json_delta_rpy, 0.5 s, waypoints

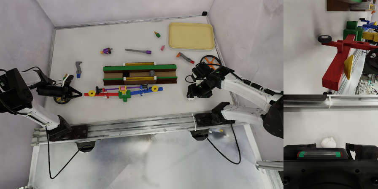R 130 -297 67, 0 16 -99, 2 99 16, 65. L 199 329 74, -3 -86 -50, -2 -50 86, 0. Camera -145 5 885, 36 -2 -93, -9 -100 -2

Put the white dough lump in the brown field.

{"right": {"position": {"x": 2.3, "y": -4.0, "z": -2.5}, "rotation": {"roll": -2.6, "pitch": -0.7, "yaw": -1.1}, "grip": 0.70}, "left": {"position": {"x": -0.3, "y": -0.3, "z": 0.2}, "rotation": {"roll": -0.1, "pitch": 0.0, "yaw": 0.0}}}
